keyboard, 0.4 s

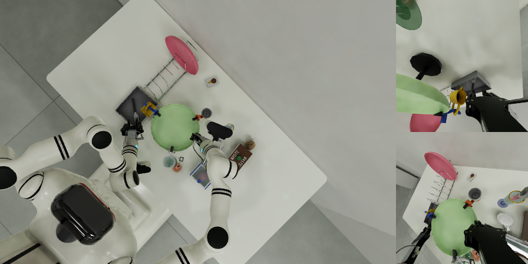R 15 1232 74, -24 90 36, 88 36 -32, 4. L -254 1275 131, -9 73 68, -99 2 -15, 28. Camera 1354, 1 100 7, 100 -1 0

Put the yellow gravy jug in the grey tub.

R> x4 L> d4 r57 w25 k9 e3 l10 x6
